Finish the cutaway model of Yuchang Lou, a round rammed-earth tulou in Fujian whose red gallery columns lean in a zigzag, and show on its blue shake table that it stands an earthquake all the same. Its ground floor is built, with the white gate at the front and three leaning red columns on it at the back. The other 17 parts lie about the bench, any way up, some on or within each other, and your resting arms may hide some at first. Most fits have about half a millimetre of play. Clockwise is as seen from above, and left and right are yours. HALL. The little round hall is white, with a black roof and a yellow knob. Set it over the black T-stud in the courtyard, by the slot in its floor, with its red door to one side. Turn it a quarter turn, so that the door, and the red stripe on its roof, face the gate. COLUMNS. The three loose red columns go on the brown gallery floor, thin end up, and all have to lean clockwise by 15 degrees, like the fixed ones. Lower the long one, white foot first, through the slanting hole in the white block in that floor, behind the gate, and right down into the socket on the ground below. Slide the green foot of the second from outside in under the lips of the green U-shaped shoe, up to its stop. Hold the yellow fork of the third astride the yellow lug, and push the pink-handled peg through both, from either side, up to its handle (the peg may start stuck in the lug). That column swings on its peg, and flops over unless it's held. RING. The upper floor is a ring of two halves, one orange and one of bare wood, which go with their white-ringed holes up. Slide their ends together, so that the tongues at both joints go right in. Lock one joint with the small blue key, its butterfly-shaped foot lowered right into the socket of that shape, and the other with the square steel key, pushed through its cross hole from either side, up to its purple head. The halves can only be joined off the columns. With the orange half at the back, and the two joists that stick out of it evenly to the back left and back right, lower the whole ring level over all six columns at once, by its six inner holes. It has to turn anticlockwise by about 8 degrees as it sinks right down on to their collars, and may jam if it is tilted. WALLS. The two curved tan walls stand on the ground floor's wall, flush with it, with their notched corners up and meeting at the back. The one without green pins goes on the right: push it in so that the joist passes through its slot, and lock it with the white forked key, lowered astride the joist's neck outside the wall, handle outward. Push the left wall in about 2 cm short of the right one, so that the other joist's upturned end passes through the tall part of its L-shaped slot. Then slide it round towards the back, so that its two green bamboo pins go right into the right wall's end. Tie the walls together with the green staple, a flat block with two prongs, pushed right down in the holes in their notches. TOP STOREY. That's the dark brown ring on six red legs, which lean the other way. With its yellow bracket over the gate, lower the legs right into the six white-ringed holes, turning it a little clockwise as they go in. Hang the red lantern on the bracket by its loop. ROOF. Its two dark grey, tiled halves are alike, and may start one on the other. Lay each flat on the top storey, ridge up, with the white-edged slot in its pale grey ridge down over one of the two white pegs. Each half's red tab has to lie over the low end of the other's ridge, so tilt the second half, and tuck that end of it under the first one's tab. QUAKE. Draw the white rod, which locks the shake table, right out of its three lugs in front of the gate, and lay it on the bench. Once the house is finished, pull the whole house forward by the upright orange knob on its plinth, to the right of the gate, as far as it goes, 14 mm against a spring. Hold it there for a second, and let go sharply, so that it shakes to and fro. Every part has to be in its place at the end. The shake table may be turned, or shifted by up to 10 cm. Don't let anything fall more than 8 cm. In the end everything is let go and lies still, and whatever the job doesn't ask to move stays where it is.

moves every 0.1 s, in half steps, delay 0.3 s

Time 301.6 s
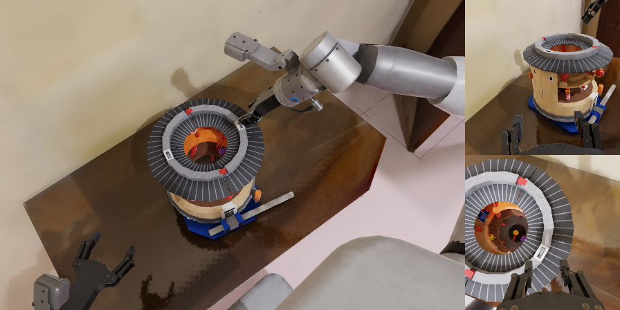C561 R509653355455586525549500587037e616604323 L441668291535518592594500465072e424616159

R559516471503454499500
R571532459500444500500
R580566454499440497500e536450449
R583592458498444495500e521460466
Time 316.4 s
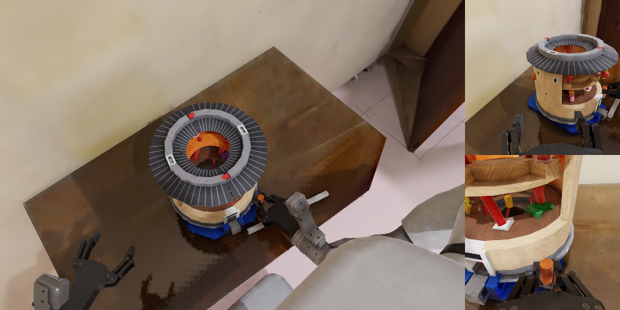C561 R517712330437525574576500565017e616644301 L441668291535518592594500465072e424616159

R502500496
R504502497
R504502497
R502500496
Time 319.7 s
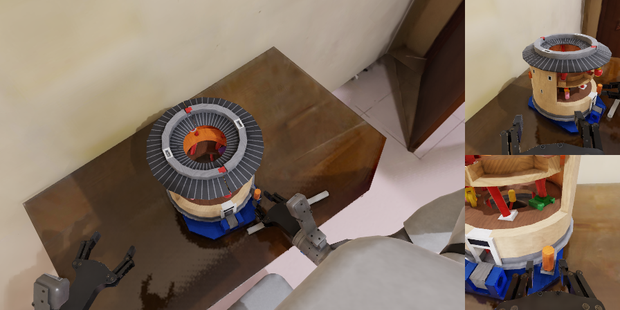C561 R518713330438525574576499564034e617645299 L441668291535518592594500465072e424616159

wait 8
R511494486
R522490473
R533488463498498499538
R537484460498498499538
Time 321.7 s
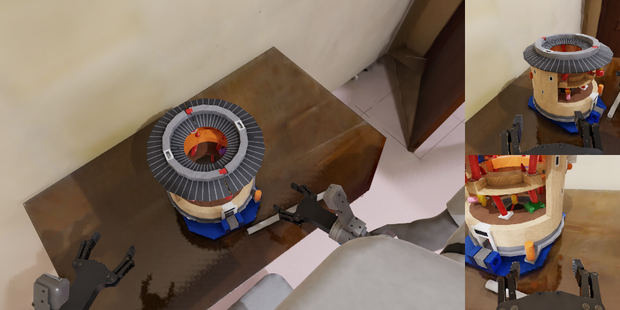C561 R533703329424525560562501578072e628624305 L441668291535518592594500465072e424616159

R531470555504470500500
R530470557504472500500
R529468556504472500500
R527468555504470502500
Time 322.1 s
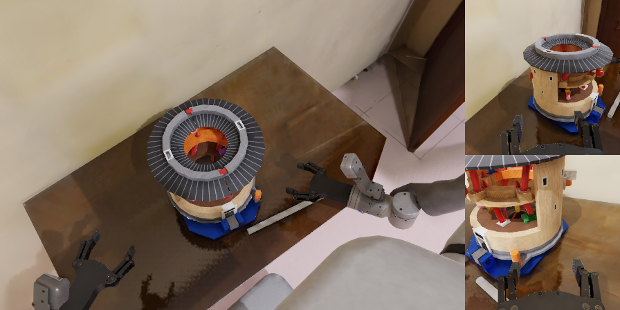C561 R539697339412523541542502591072e629610310 L441668291535518592594500465072e424616159

R534462567505468503500
R541458580506466501500
R537462576506474501500
R529464569505482503500
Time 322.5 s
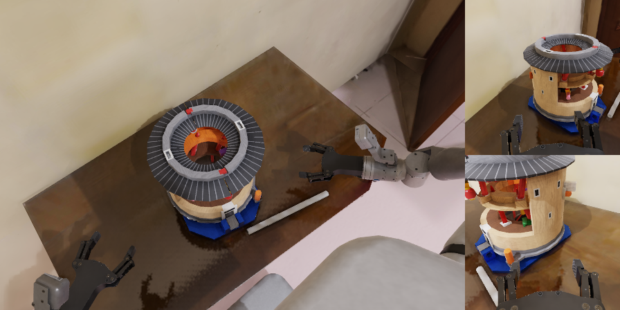C561 R545691348404522519520502598072e628605312 L441668291535518592594500465072e424616159

R520474550502486501500
R515478543502492501500
R507486523
R501494512
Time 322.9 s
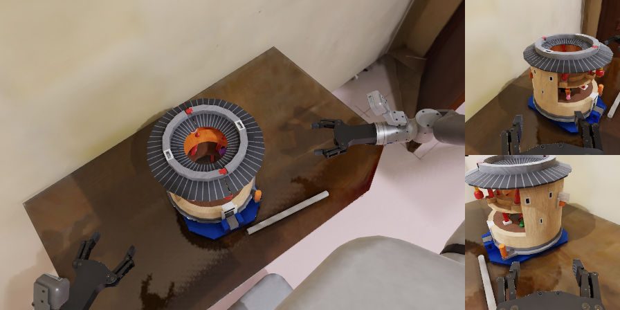C561 R552684360402521501501500600072e627608313 L441668291535518592594500465072e424616159

R498496504
R498496504
R498496504
R498496504
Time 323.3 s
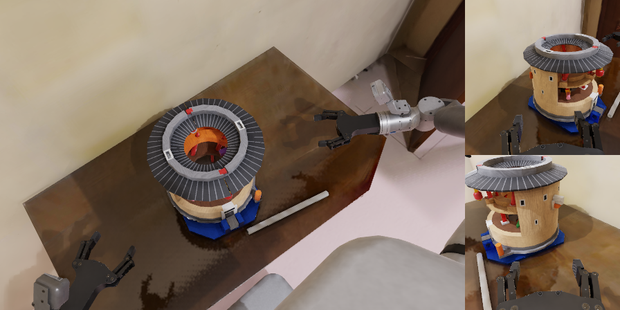C561 R554683364402521498498500600072e626610313 L441668291535518592594500465072e424616159

R498498504
hold
hold
hold
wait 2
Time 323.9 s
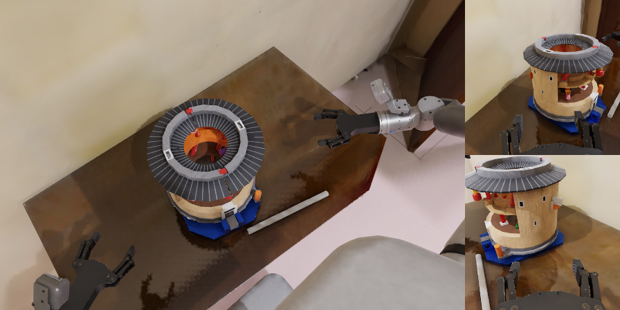C561 R554682364402521498498500600072e626610313 L441668291535518592594500465072e424616159

hold
hold
hold
hold
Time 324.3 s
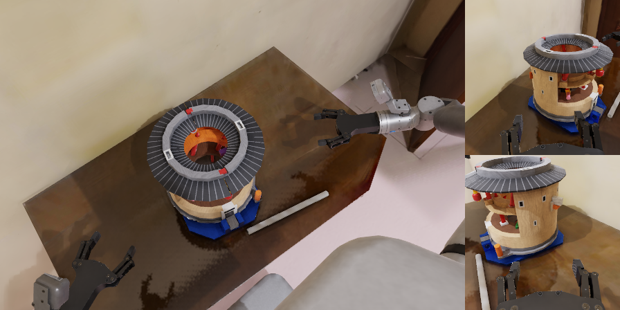C561 R554682364402521498498500600072e626611313 L441668291535518592594500465072e424616159

hold
hold
hold
hold
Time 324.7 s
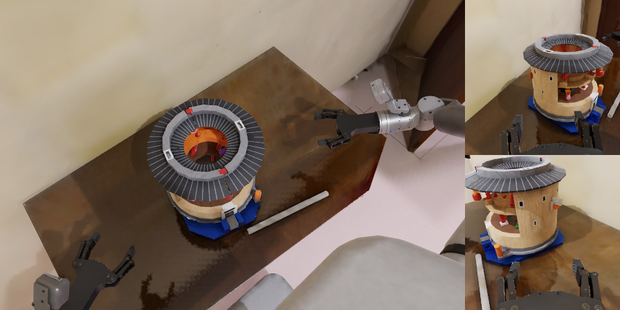C561 R554682364402521498498500600072e626611313 L441668291535518592594500465072e424616159

hold
hold
hold
hold
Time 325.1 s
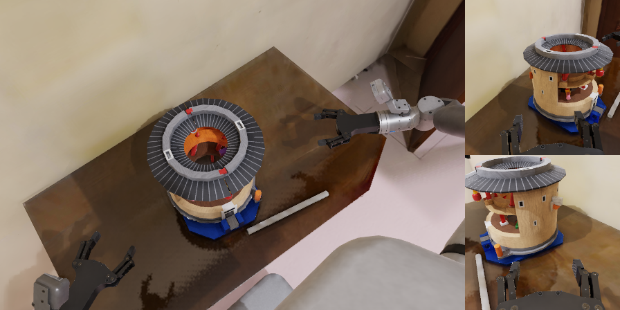C561 R554682364402521498498500600072e626611313 L441668291535518592594500465072e424616159

done
